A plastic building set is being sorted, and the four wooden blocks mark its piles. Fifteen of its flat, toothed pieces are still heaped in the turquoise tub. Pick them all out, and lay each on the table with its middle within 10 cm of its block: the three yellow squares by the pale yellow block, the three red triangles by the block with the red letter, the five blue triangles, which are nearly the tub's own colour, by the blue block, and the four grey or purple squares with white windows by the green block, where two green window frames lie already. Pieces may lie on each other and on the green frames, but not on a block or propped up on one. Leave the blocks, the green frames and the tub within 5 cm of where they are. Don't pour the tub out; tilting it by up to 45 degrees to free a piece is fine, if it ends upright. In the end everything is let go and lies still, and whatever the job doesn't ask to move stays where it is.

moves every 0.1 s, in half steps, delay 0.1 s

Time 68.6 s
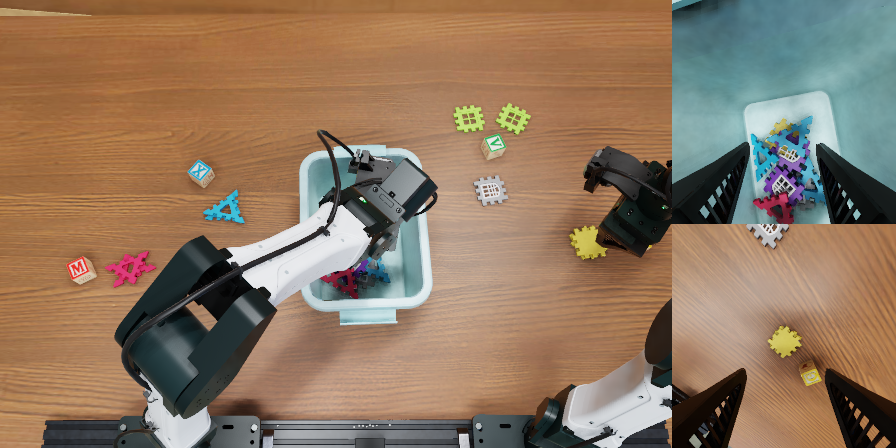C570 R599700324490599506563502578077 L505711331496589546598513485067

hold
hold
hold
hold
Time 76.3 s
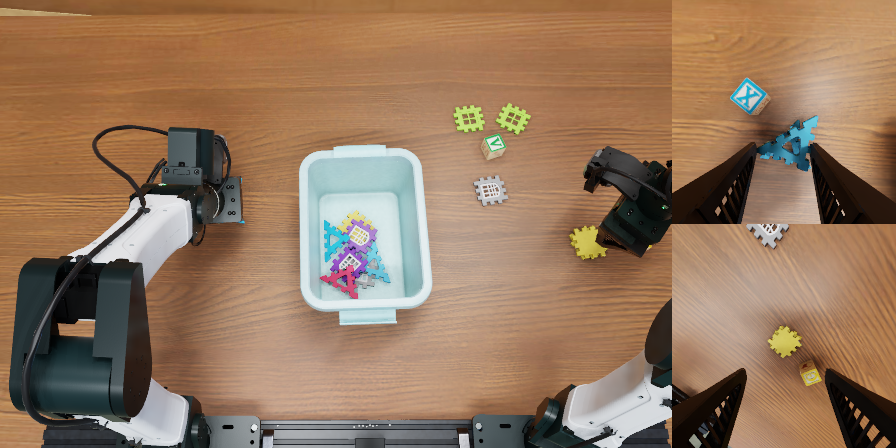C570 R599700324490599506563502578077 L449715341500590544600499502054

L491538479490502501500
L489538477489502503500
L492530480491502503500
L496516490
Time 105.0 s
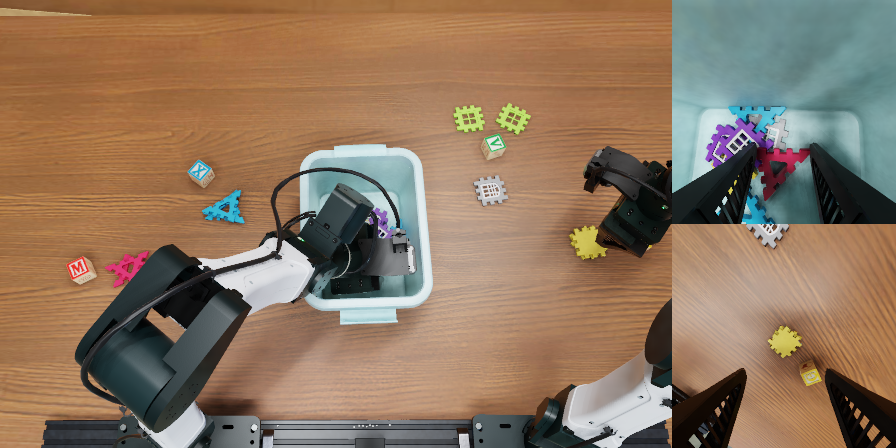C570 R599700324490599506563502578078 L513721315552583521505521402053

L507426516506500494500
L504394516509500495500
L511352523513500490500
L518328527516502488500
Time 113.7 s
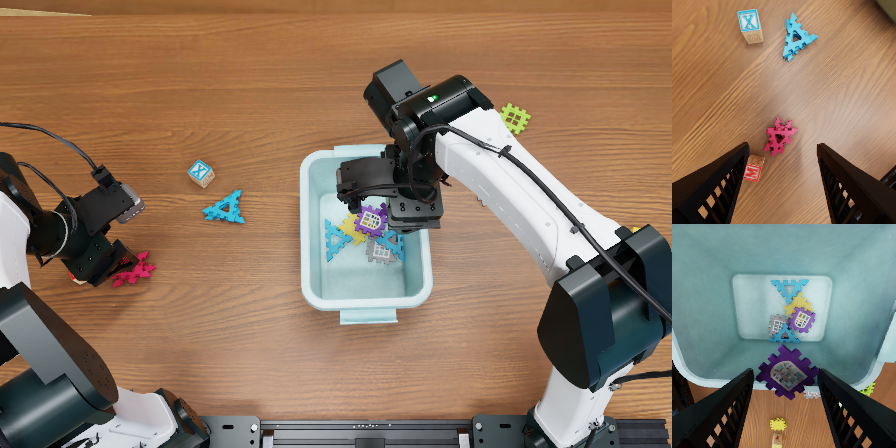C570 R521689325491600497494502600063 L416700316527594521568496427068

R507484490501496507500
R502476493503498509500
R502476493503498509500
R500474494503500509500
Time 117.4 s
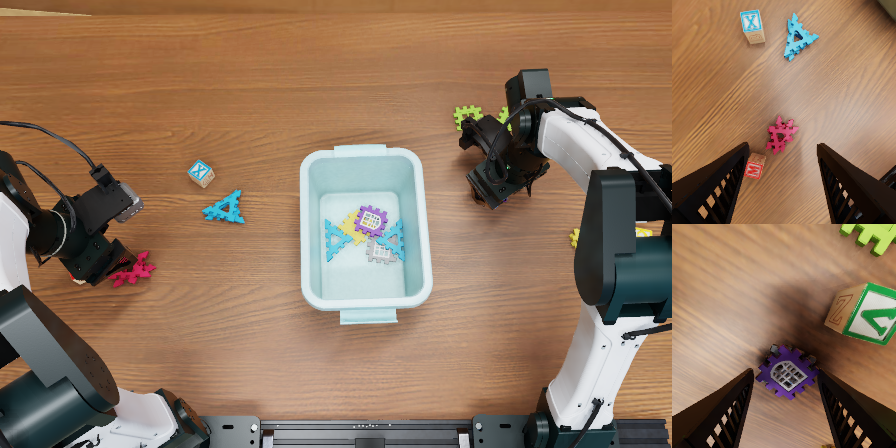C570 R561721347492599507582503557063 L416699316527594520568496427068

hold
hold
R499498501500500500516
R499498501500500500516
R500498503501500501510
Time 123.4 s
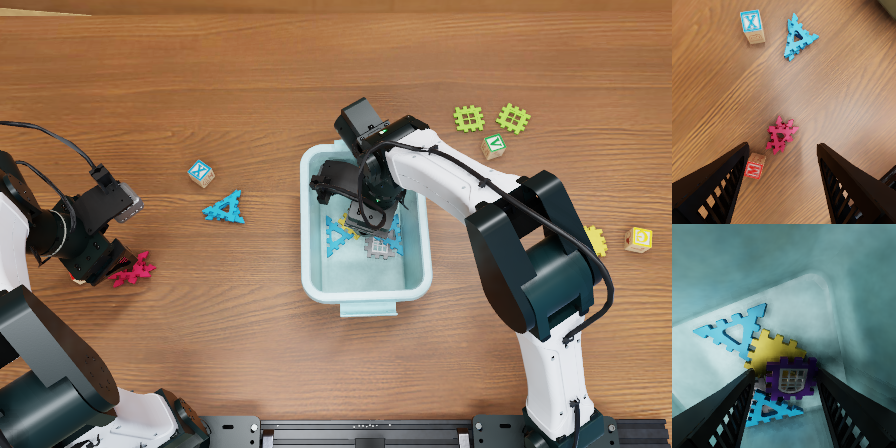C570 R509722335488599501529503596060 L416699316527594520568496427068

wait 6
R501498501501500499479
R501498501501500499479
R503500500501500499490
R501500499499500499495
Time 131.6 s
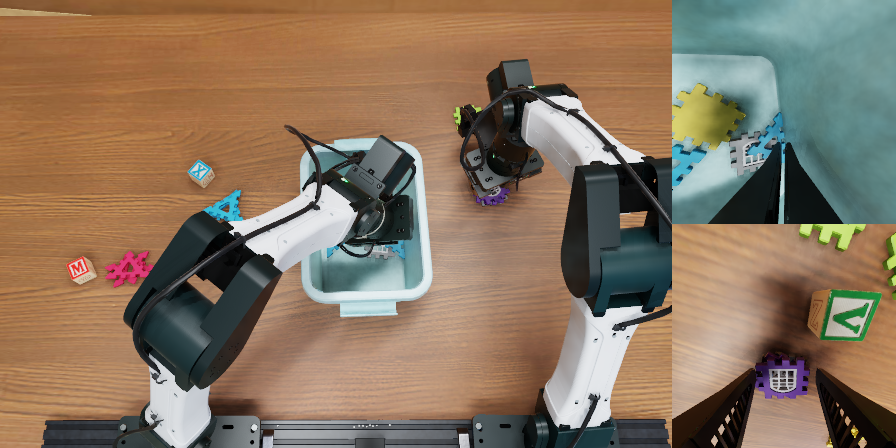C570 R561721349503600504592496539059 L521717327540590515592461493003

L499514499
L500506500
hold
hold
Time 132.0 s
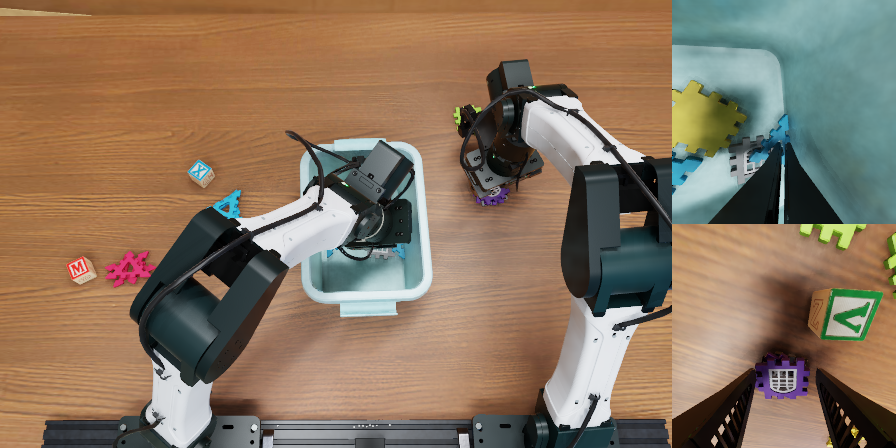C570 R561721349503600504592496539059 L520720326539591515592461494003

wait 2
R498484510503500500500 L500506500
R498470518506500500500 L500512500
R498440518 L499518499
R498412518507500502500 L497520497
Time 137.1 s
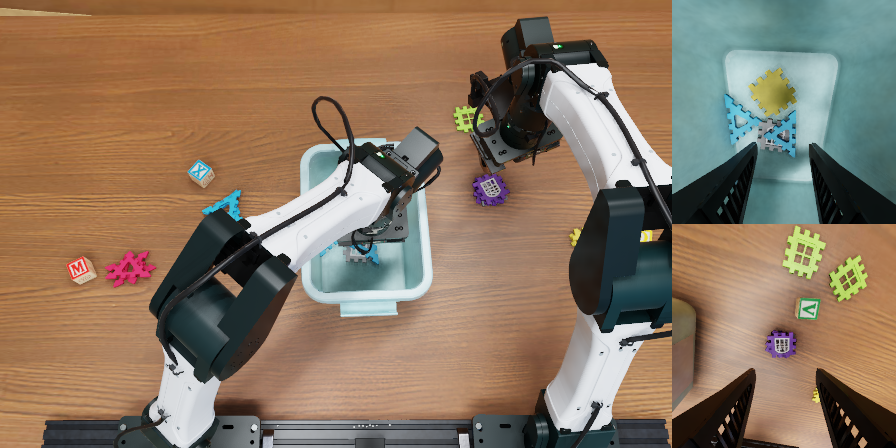C570 R561700350502600505592496539059 L508712325497599512600503506052

L500416500
R492498491 L477384505507502493500
R485496481499500501500 L456362509513502490500
R447462476508500506500 L402376499516504490500
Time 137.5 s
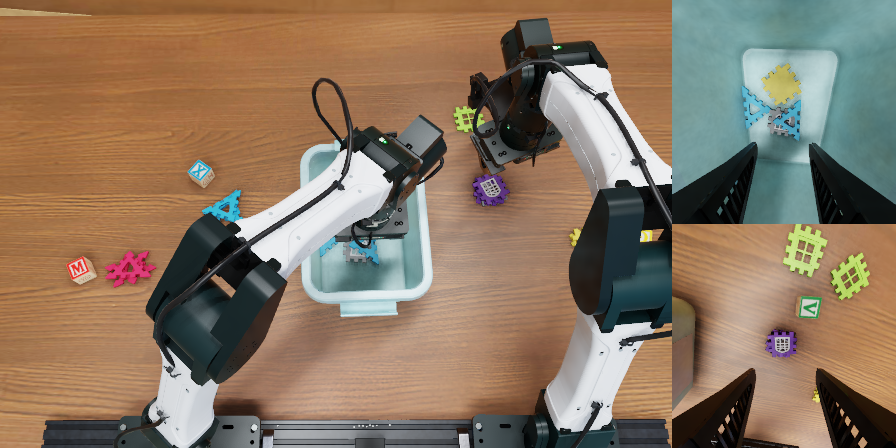C570 R561701349503600503592496539059 L506703322493599508600506505052

R406422479522498512500 L358400502519506493500
R360398478538498519500 L325444490517508498500
R339398473543502522500 L318478486513512502500
R334440471543506525506 L321494486516516502500
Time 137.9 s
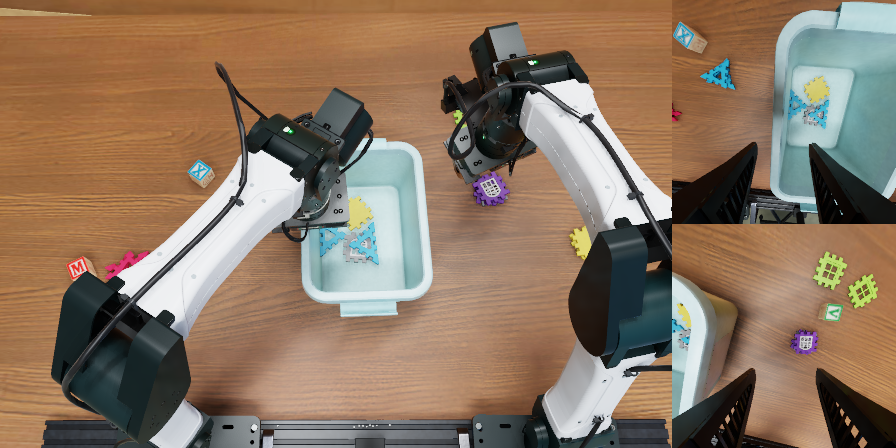C570 R545690344497599515590496543059 L483688322497599516600501509052

R335480466539508526506 L326498486516518502500
R351536462532510522500 L332496483516522502500
R365568463531512521500 L341496483517524500500
R405596469524516513500 L366494487516526499500
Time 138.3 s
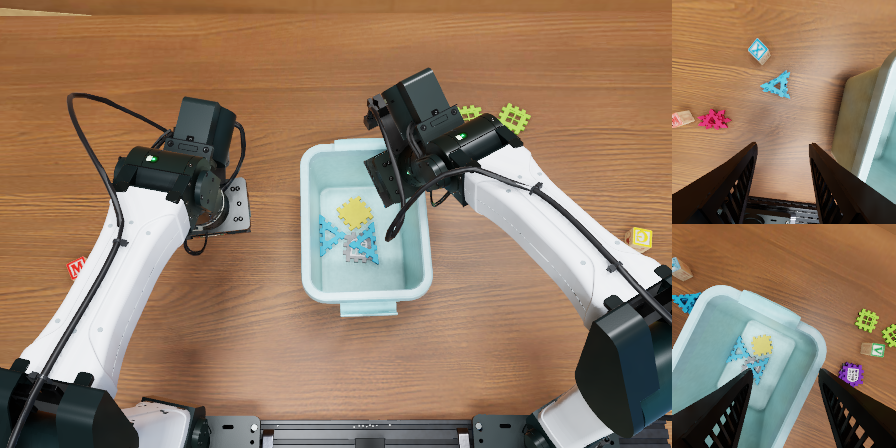C570 R515688339480590540588499547064 L452687322496597524599501511052

R438608476517516509500 L393492489514526500500
R475602494510516502500 L438492496511526500500
R496608498502514496500 L469492496511524500500
R504588504499512496500 L492494497508518500500
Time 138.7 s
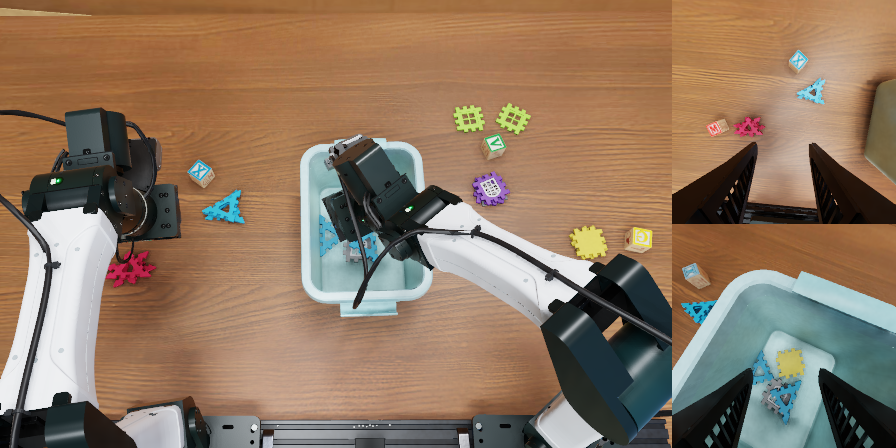C570 R502705335475583550589500545064 L434686322498595530600500505052

R501564507500510497500 L499494496507512499500
R496534510503508497500 L500496494507508499500
R494520511504506499500 L500496494507506499500
R496516507 L499496493506506500500
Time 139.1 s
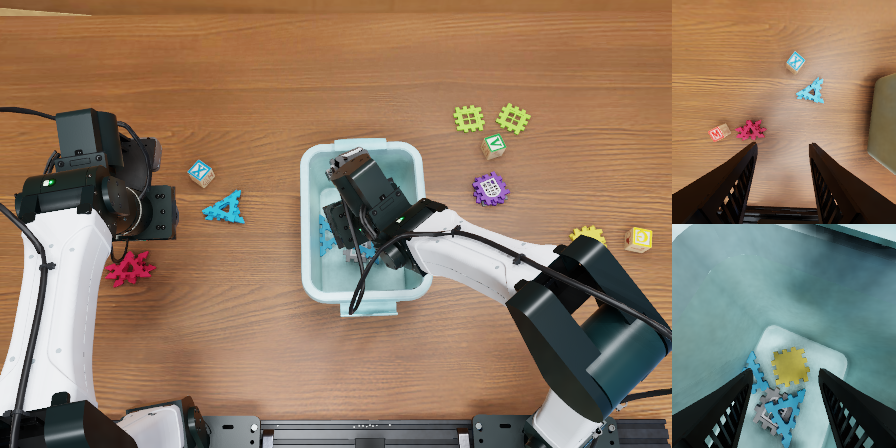C570 R502711336476583551590500543064 L434686322499595530600500502052

R498516504 L497496494506504500500
R501518501 L499498493
R500516503 L500502494
R500516503
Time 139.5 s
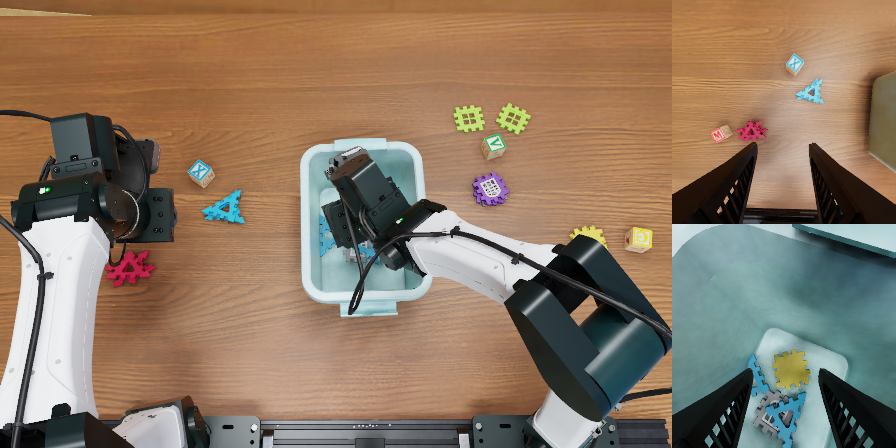C570 R502711337476582552590500543064 L433685321500594533600500500052

R500514503
R500506503
hold
hold
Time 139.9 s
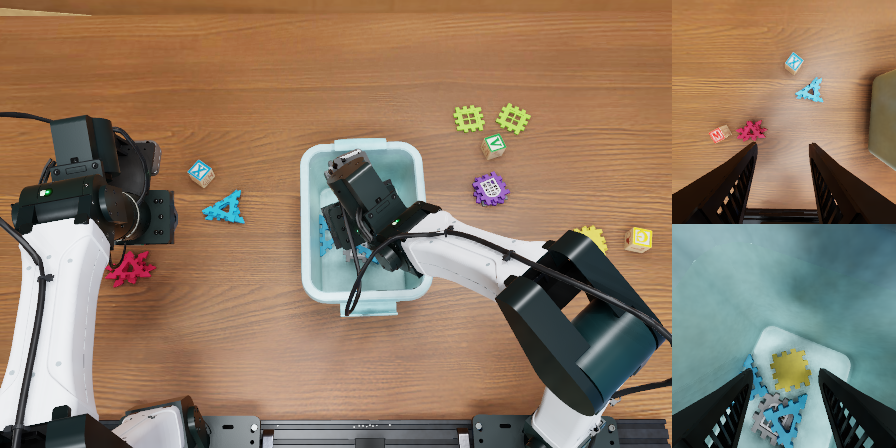C570 R502713337478582552591499541064 L433685321500594533600500500052

hold
R507516513500502500500
R516532523500504500500
R521542519
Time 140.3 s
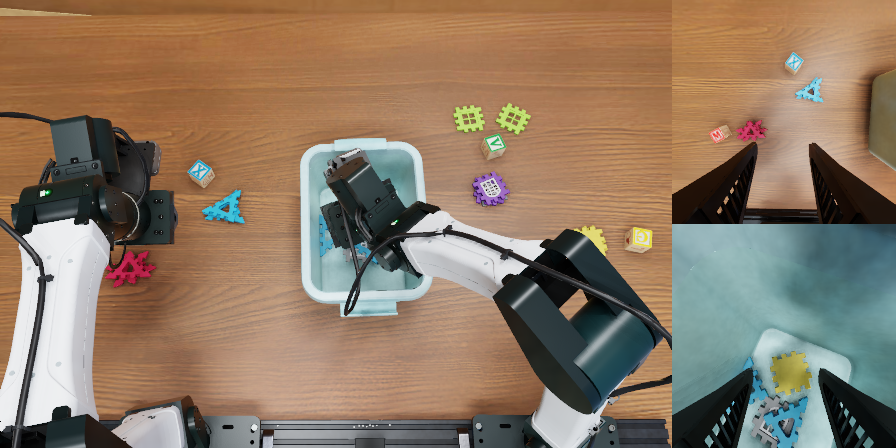C570 R502714338477582553591499541064 L433685321500594533600500500052

R521544510
R510534496496498498500
R499526487496494498500
R499514490497494500500
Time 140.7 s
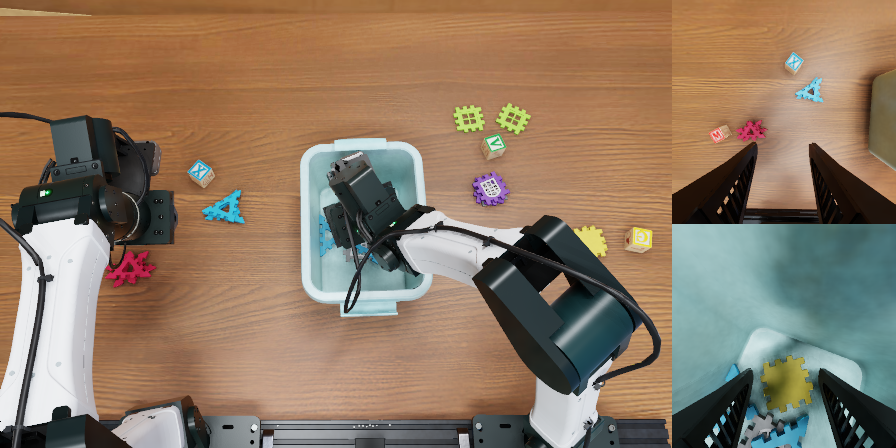C570 R503720339478582553592499539064 L433685321500594533600500500052

R500508494
R500506494
R500506494
R500506494
R500506494
R502506496
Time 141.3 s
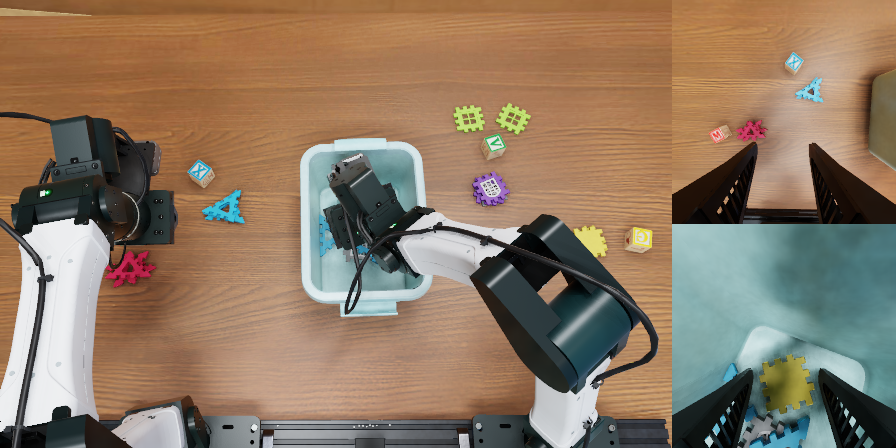C570 R503721339478582553592499540064 L433685321500594533600500500052

R502504496
hold
hold
hold
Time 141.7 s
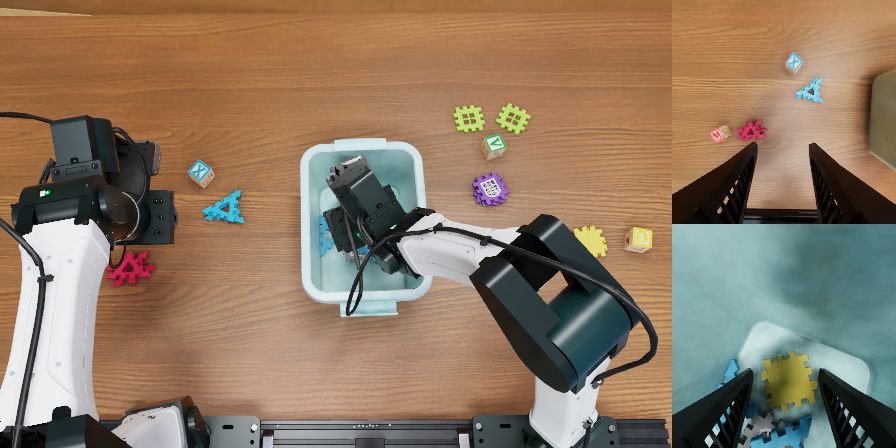C570 R503721338477582552591500541064 L433685321500594533600500500052

hold
R501500501500500500475
R501500501500500500475
R500500500500500500488
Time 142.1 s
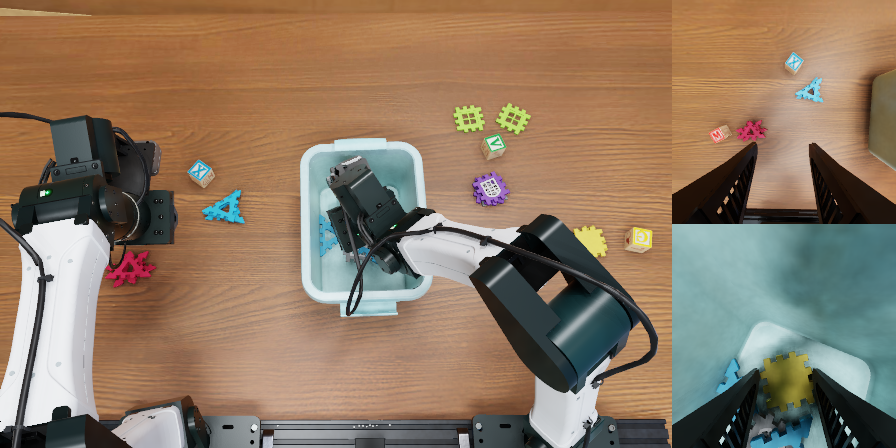C570 R502721338477582551591500542050 L433685321500594533600500500052

R500500500501500499492
R500500500501500499492
R501500501500500500492
R497484508503502500490
R488468514506502503490
R486462511506502503490
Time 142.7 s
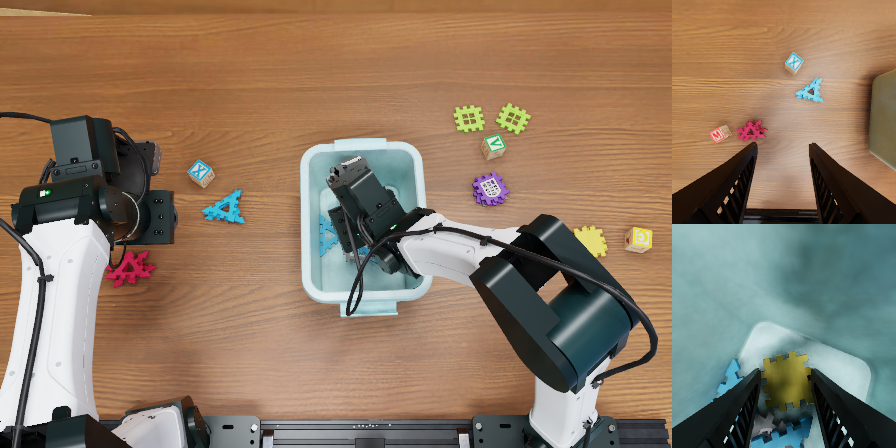C570 R502721338476582551591500542048 L433685321500594533600500500052

R487456512506502503490
R486426505506502503490
R484396498506502503490
R491356481499502501490
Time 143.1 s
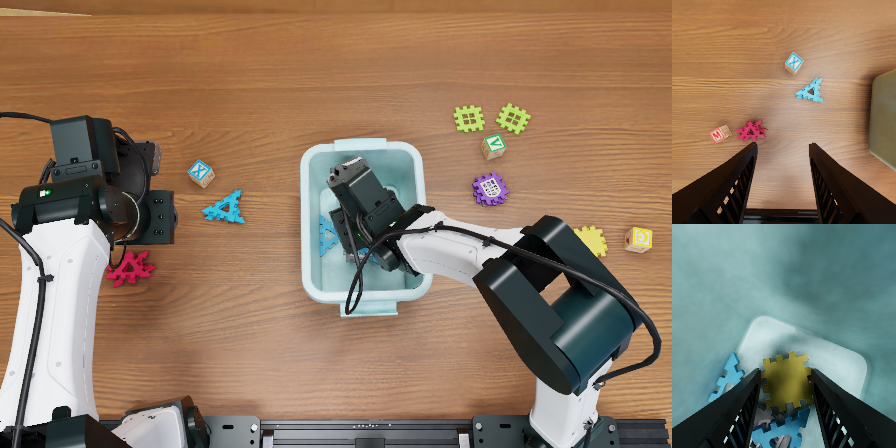C570 R504720335481586546591498542048 L433685321500594533600500500052

R494326473493502501490
R506324445479504498490
R513338418466504494490
R511378413462504495490
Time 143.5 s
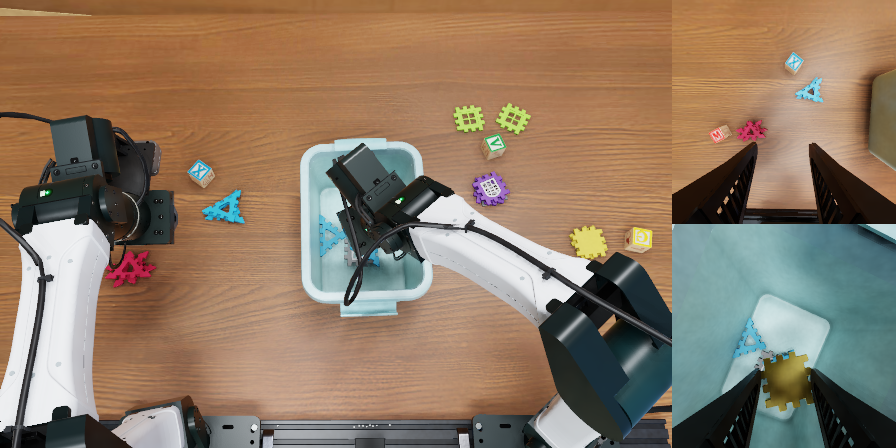C570 R511699322493596527590494543048 L433685321500594533600500500052

R503406422466504499490
R494438450480504505490
R486454474491504508490
R483464491500504508490
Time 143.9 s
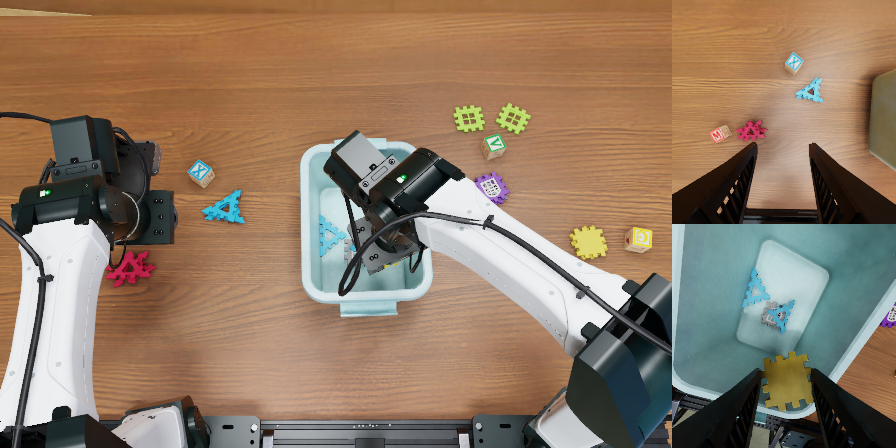C570 R514692312499599510590496542048 L433685321500594533600500500052

R483464497503502509490
R486468500505502509490
R486470500504502507490
R487470501504502507490
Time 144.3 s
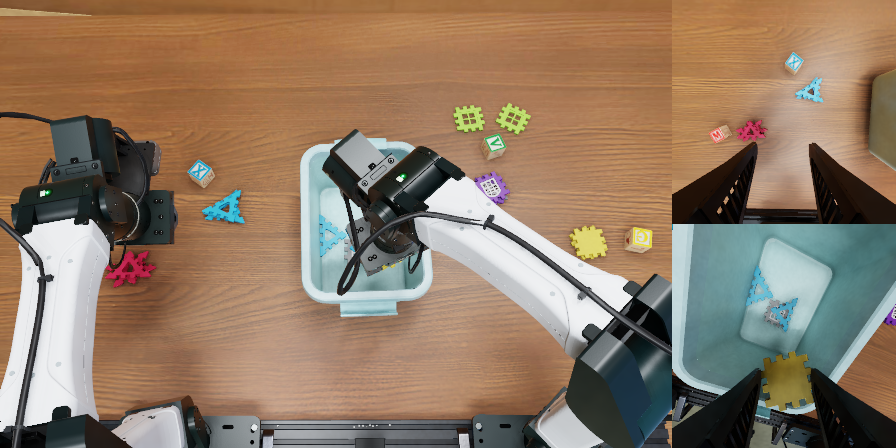C570 R513691311498600509591498542048 L433685321500594533600500500052

R487470501504502507490
R489474503504500507490
R494480500504500504490
R497484500
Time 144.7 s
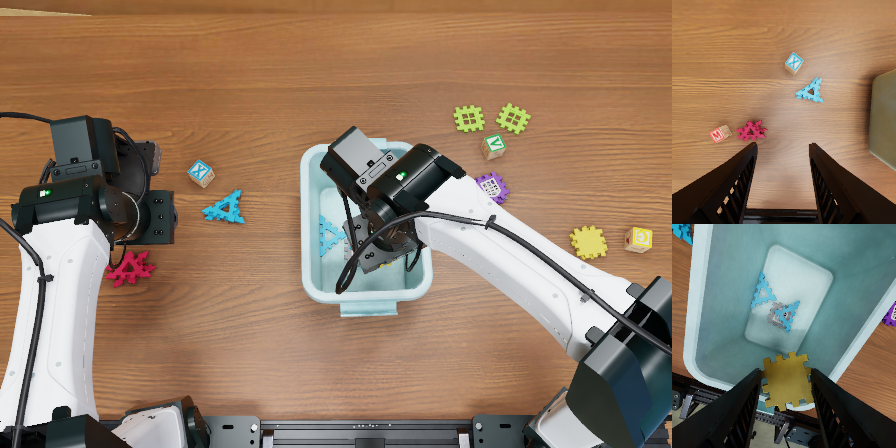C570 R512689311496599510591499541048 L433685321500594533600500500052

R499490499
R499496501
hold
hold
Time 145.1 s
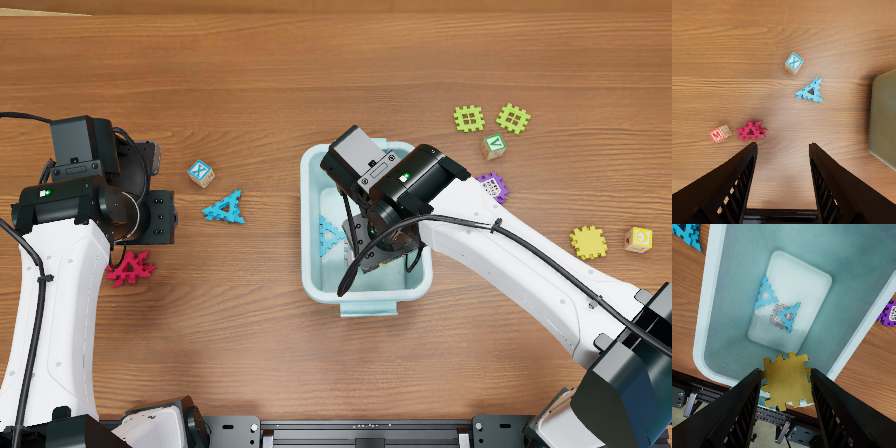C570 R511687311495599511591500541048 L433685321500594533600500500052

hold
R510490502501504499490 L507480507503500500500
R520480503503508500490 L515460513506500500500
R561470511510524499490 L558456514504498499500
R598462522518538499490 L599456517503496497500
R648478528524556494490 L640470510499492493500
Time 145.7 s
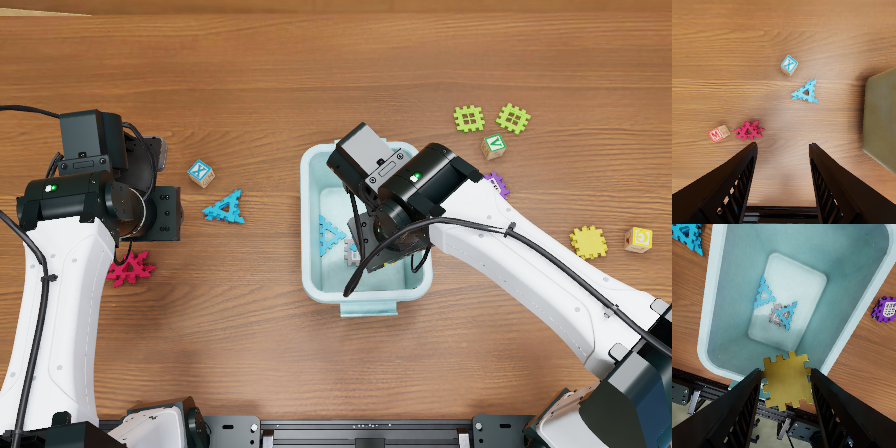C570 R515683312494599514593501537048 L439683321501594533600500498052

R676502525523566489490 L654478508496484493500
R686520524523572486490 L661486510493478493500
R686524527523572486490 L661494510490474493500
R688540523523572486490 L661500510490472493500
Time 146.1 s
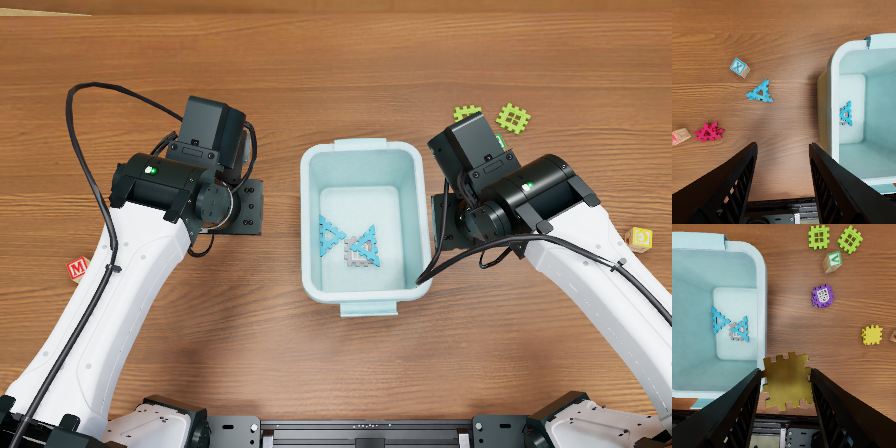C570 R541679316502596529600498502048 L467680321506595530600496495052

R688558520523570486490 L662502508490472493500
R686596513519570488490 L655528507492474494500
R685624506516570488490 L648554508492476494500
R674644497510566490490 L607594503493480498500
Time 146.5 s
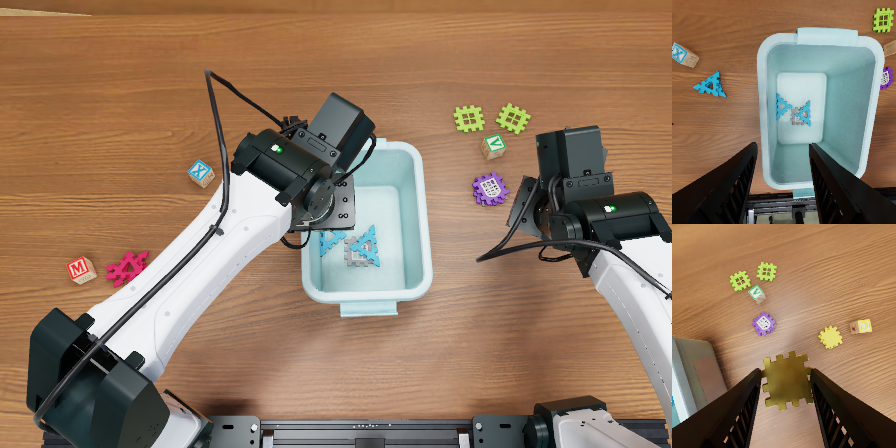C570 R575688325521586546590501456048 L497684321508597524600492503052

R660654488504560493490 L574620499493482501500
R621652479496546496490 L530622494491486505500
R587644470492534497490 L505622487490492510500
R546616467490522498490 L497596489494496508500
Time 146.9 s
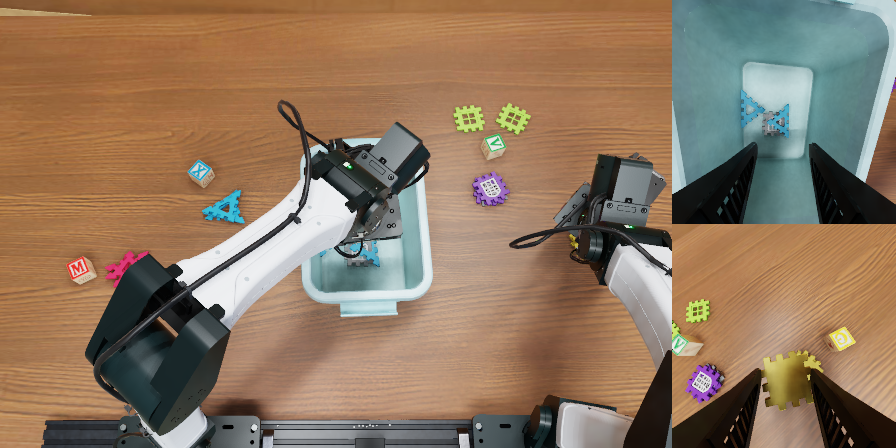C570 R597707329536581547575505434048 L507702322509597523599489509052

R525596465486514500490 L497574489496498507500
R512568464486508500490 L496550490497498508500
R511550468489506500490 L497538491497500508500
R511538468490506498490 L497528491497500508500
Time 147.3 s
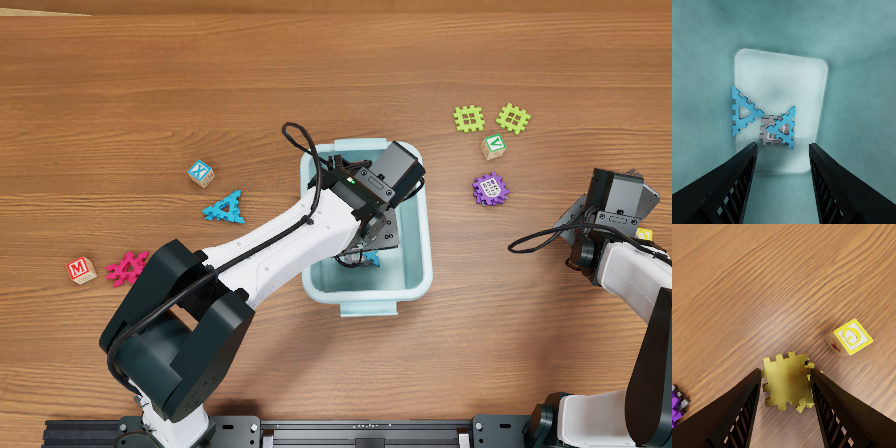C570 R599716328537582545573505431048 L507709322508597522599489511052

R509536469490506498490 L500524492496500507500
R508536468489506500490 L500522492496500507500
R508534468489506500490 L500522492496502507500
R509534469489506500490 L500522492496502507500
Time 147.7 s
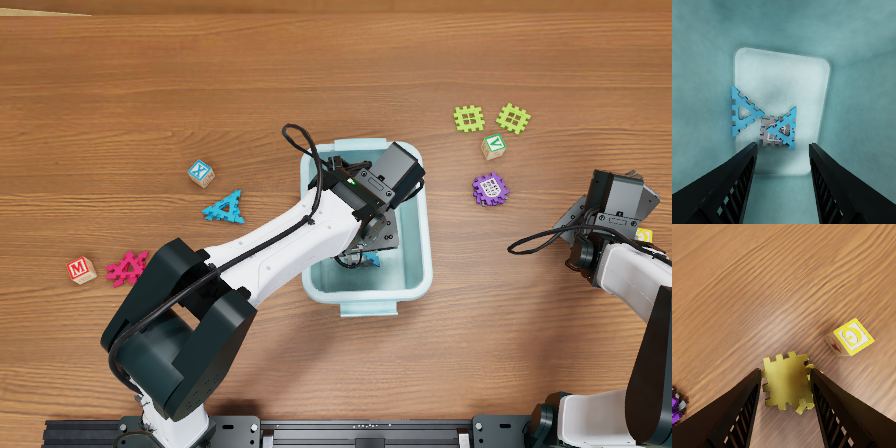C570 R599716328537581545572505431048 L507710322508597522599490511052

R509534469489506500490 L499516493497502506500
R508526473490504498490 L500508497
R505514485
R504504496
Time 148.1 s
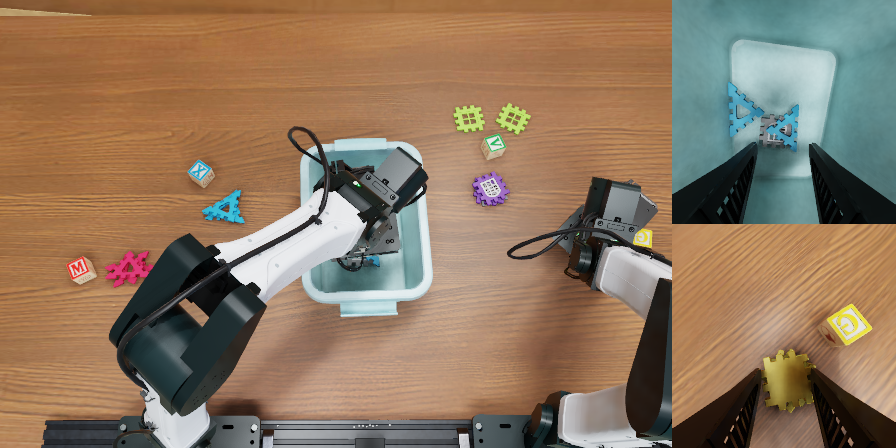C570 R600720324538583540571502430048 L507712321506598521599492510052

hold
hold
hold
hold
R500500500500500500516 L501504516496498504500
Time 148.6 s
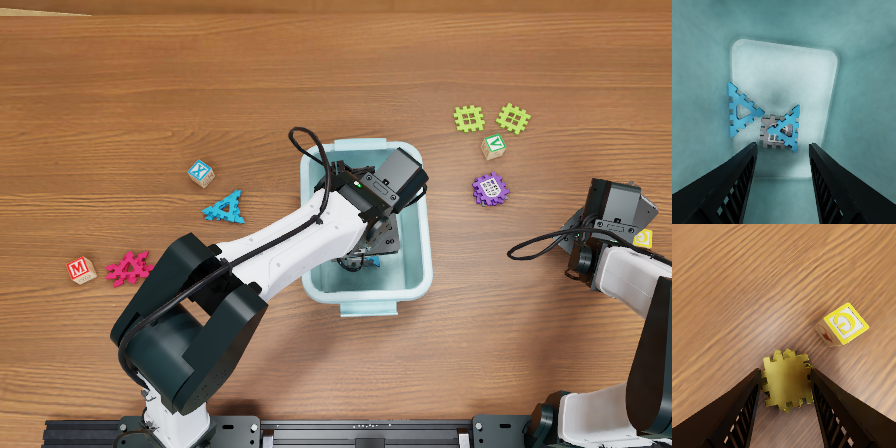C570 R600720324538583540571501429048 L507712321505598521599492510052

R500500500500500500516 L501508530491496508500
R500500500500500500510 L499524525493496507500
L495536513496498504500
L490534507
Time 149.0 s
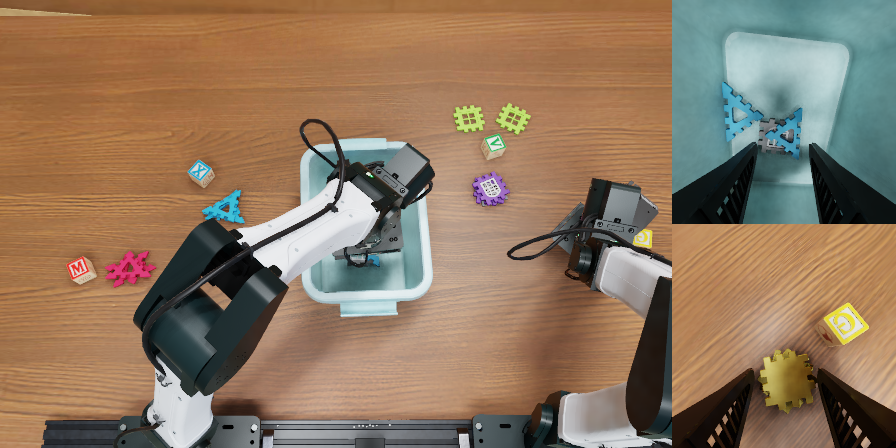C570 R600720324539583540571501429062 L507717321499599514599499511052

L491534508
L494528500500500500500
L500522492500502500500
L500514494
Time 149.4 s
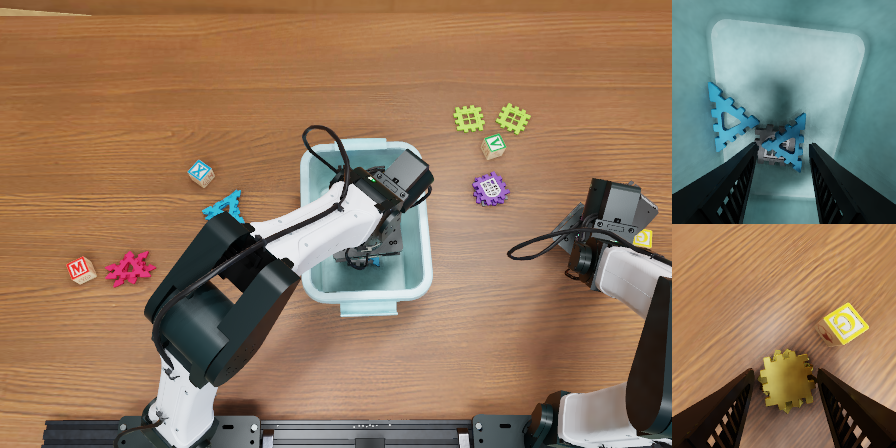C570 R600720324539583540571501429062 L507721322500599515599499511052

L499508499
L499506499
L499506499
L499506499
L499506499
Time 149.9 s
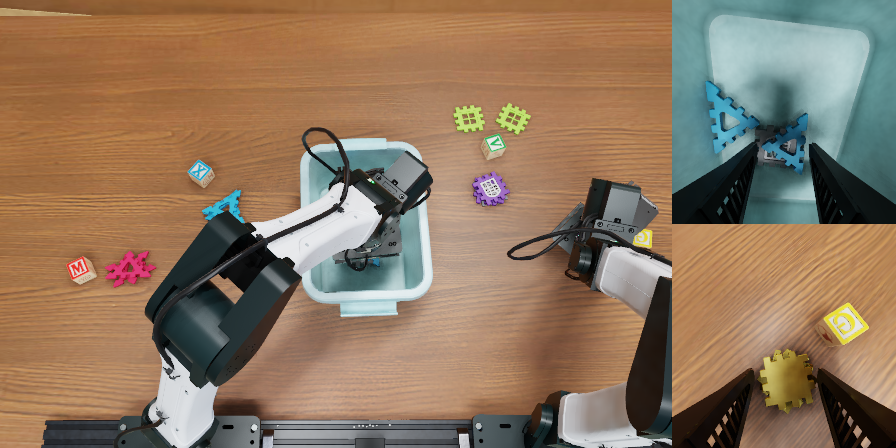C570 R600720324539583540571501429062 L507721322500599515599499511052

L497506497
L499504499
hold
hold
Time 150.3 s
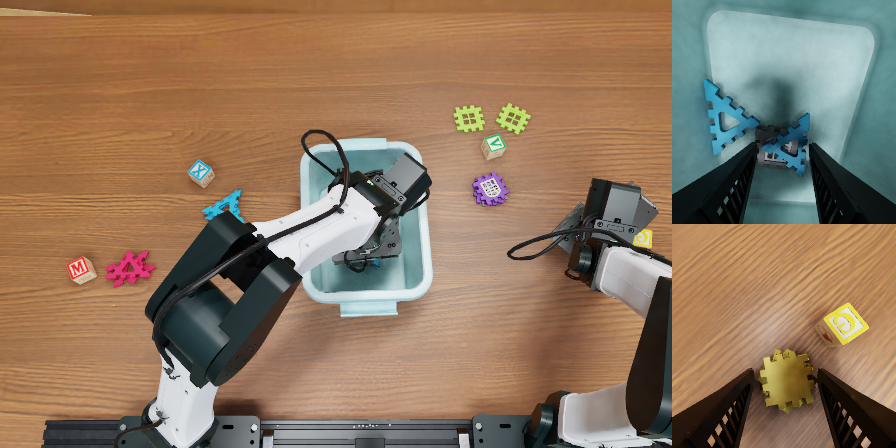C570 R600720324539583540571501429062 L507722321500599515599499511052

hold
R501484510504500499500 L500500500500502500484
R504466521507500499500 L500500500500502500484
R504438518507500499500 L507486507501500499492
R502408517507500499500 L512474513504500496495
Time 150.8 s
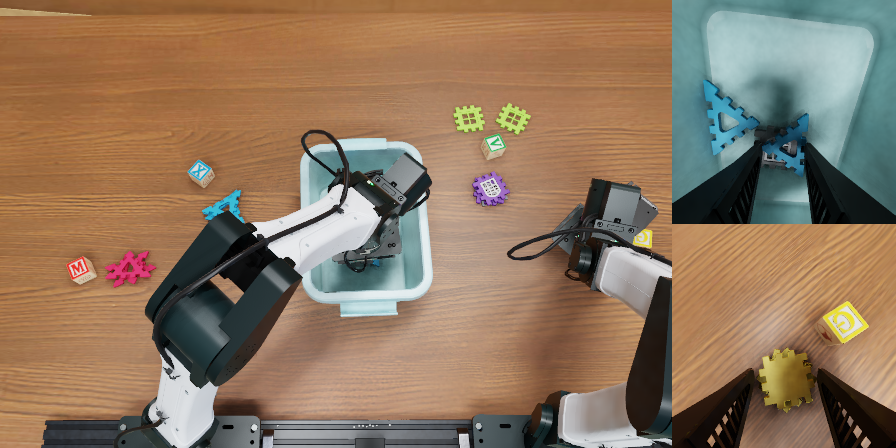C570 R600720323538584538571500429062 L507722321500599515599499511042

R504380524511500497500 L514468514504500496495
R505372526514498498500 L514464514504500496495
R504398521513500496500 L512440513504500496505
R502424517511500497500 L511416512504502496500
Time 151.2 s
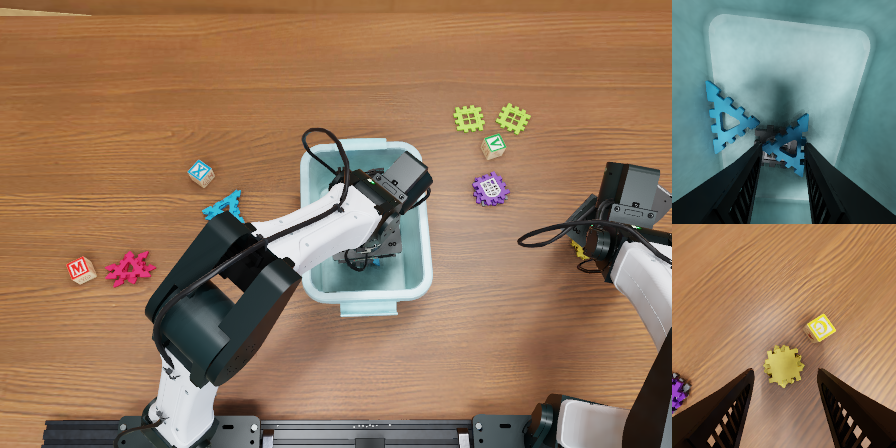C570 R600707322538585536570499429062 L507721321499599514599499511042

R501450516507498499500 L513382507506502494500
R501462516507498499500 L515354507510500490500
R501464518510498499500 L520340484512500489500
R501466518510498499500 L522342460512500489500
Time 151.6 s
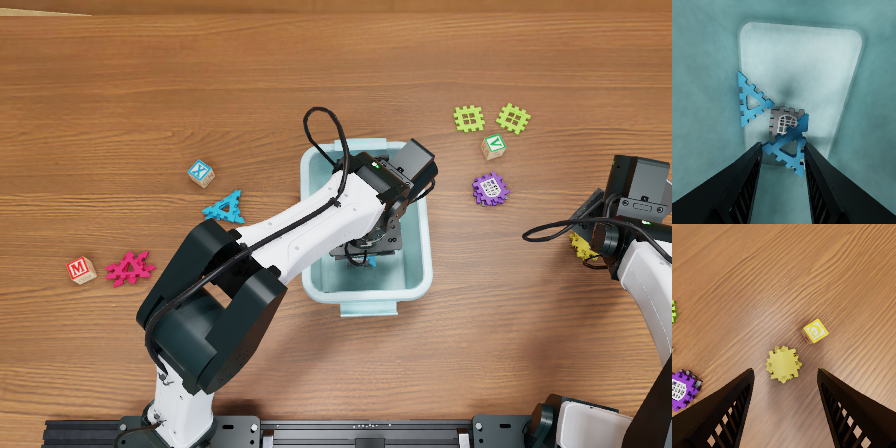C570 R600704322538585536570499429062 L505709318495599509599505510042

R502466517510498499500 L523368445510498490500
R502466517510498499500 L523392445510496490500
R500470514509498497500 L516424468507494490500
R498482510 L510446488507492490500
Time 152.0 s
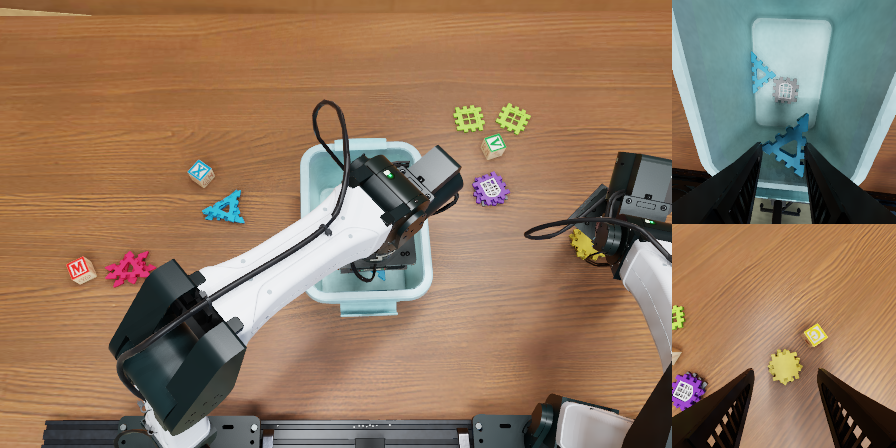C570 R600701324539584539570500429062 L507694308494599510600505507042

R497494503 L508456503507492490500
L507458504507494490500
L507458504507496490500
L507460504507496490500
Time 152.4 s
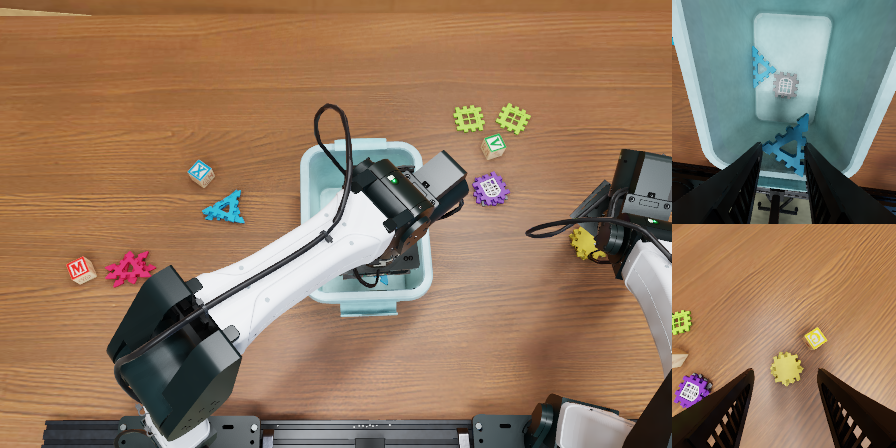C570 R600699324539583540570501429062 L508692307494599510599505509042

L507460504507498490500
L507464504507498490500
L504476504506498494500
L501490501
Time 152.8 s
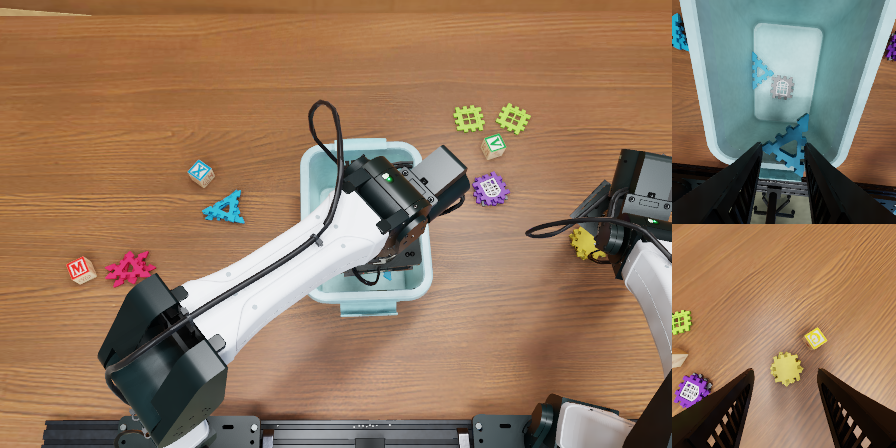C570 R600699324539583540571501429062 L509688308498599513599501510042

hold
hold
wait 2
R492492500499498501493 L493496507500504500500
R484484501497498503493 L487490512
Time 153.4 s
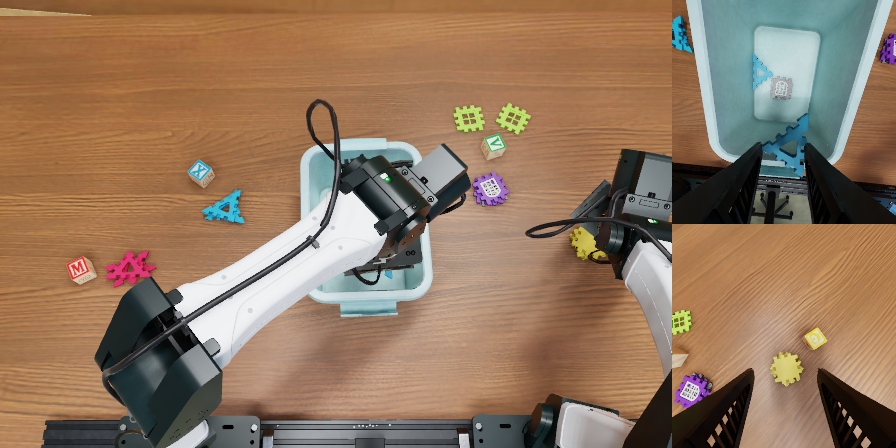C570 R600699324539583539570500429059 L509687308498599513599500511042

R448456503493488504500 L461490543500516500500
R411432505487482507500 L436492572500526500500
R375424508486474508500 L404494602499540499500
R358432514486474511500 L394494612500552497500
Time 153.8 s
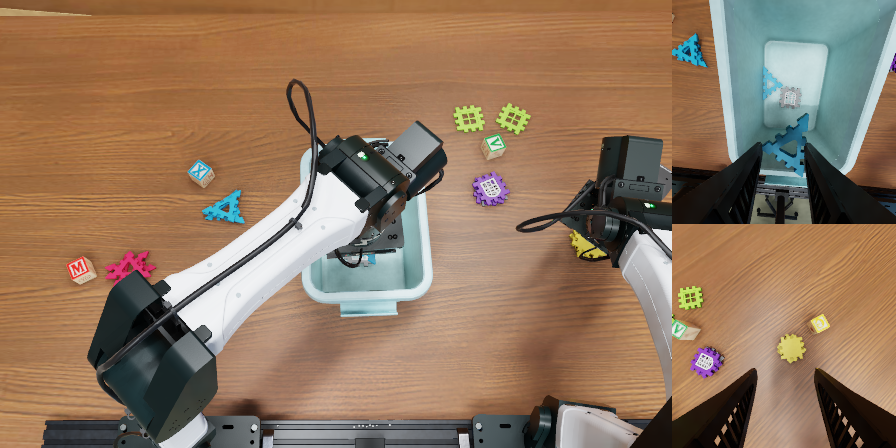C570 R587690322531589533579495439056 L498686317496599513600503506042

R347462508481472512500 L395496619500560494500
R346490506476474512500 L398500619500566494500
R342512502470474512500 L401528622497570497500
R339518499469474513500 L401558619493572498500
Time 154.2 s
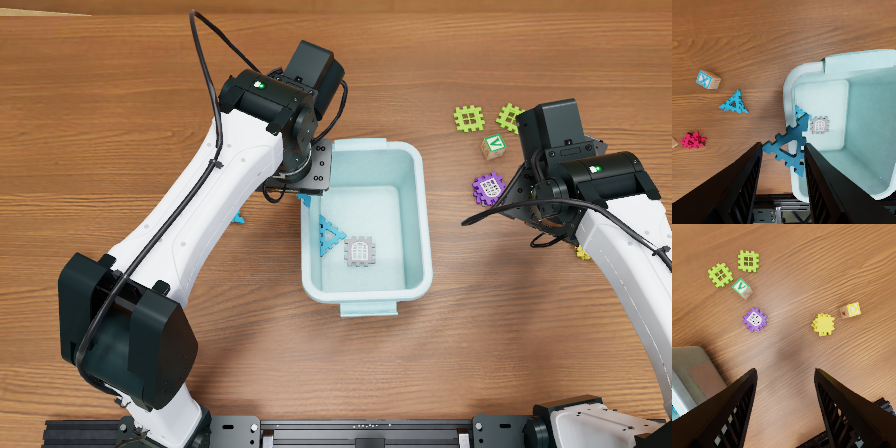C570 R564683322522594528589492456056 L480683336500599516599502489042

R335516497468474516500 L401598616492570497500
R333516496468474516500 L402620615493570496500
R332520495466472516500 L420636596493562496500
R332526492464472515500 L436642578494556494500
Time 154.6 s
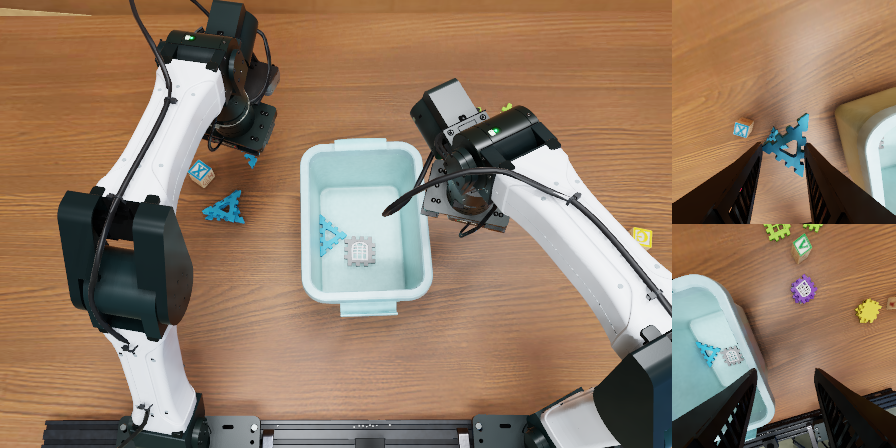C570 R533683323510599513597493478056 L459699359503599514592503461042

R345550491467474515500 L465630547496544493500
R359574488469476513500 L484618526496532493500
R406608479470482506500 L498594507496522493500
R441630473473488501500 L503588489492514491500
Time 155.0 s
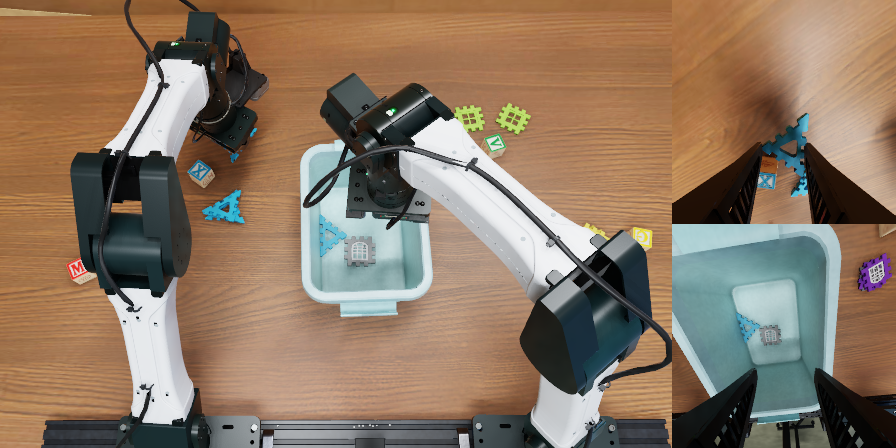C570 R510690322503600500600497493056 L454714368505599516585504447042

R472628477482494498500 L502576479487508493500
R494624473483496494500 L501566477487506493500
R501600477486498494500 L500554480487504493500
R502582482489498494500 L500548480489504494500
